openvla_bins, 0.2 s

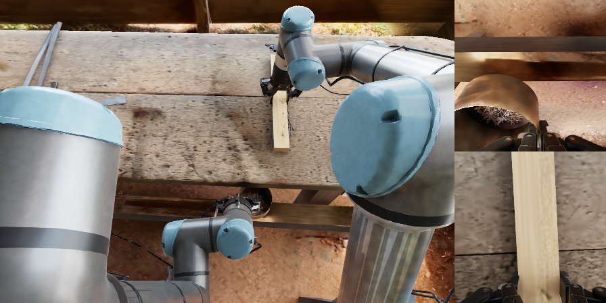R 175 -173 908, 3 45 89, 99 8 -7, 48. L 36 146 850, 6 -11 99, -100 -3 5, 6. Camera 763, -3 -45 -89

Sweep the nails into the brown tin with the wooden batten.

130 124 129 129 147 167 23 128 128 128 128 128 128 1
